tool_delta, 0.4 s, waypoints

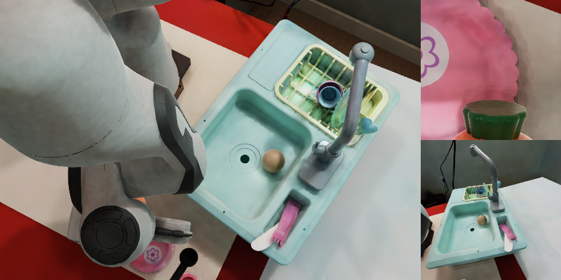R -139 779 72, -8 99 14, -99 -10 14, 37. Camera 828, 0 96 28, 100 0 0

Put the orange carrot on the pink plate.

R534476496488500488497
